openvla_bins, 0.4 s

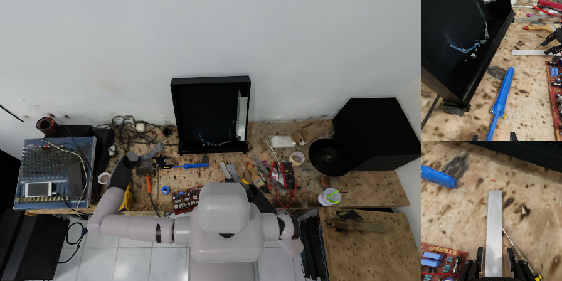R 120 234 1377, -24 -15 96, 92 -34 17, 36. L -249 130 1326, 64 9 76, 43 78 -45, 49. Camera 1345, -2 -49 -87

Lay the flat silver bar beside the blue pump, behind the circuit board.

127 130 133 128 128 128 131 128 128 128 128 128 128 181
